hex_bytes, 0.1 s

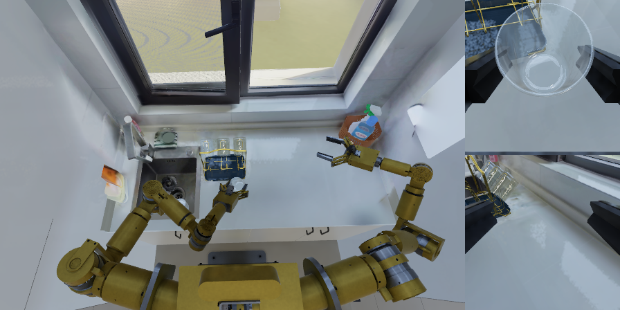R 385 950 522, -78 35 52, 56 0 83, 87. L 8 1100 395, 30 68 66, 94 -12 -31, 67. Camera 1189, -2 89 45, 100 2 0

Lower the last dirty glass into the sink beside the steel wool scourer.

80080080080080080007F79E6AD7AF8787977F7B61
